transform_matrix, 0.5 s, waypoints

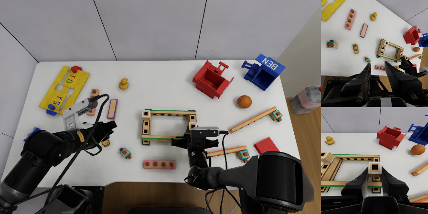R 248 -87 92, 85 -1 -53, -3 -100 -3, 31. L 194 208 242, 40 -23 -89, 32 -87 37, 38. Camera 12 8 854, 40 3 -92, 0 -100 -4
right matrix: 0.533 -0.029 0.845 0.248 -0.037 -0.999 -0.011 -0.087 0.845 -0.026 -0.534 0.092; gripper: 0.031
left matrix: 0.858 0.322 0.401 0.194 0.434 -0.872 -0.228 0.208 0.276 0.369 -0.887 0.242; gripper: 0.038

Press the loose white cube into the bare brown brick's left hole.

right matrix: 0.493 -0.045 0.869 0.247 -0.015 -0.999 -0.044 -0.098 0.870 0.009 -0.493 0.093; gripper: 0.000
left matrix: 0.857 0.323 0.402 0.194 0.436 -0.871 -0.229 0.208 0.276 0.371 -0.887 0.242
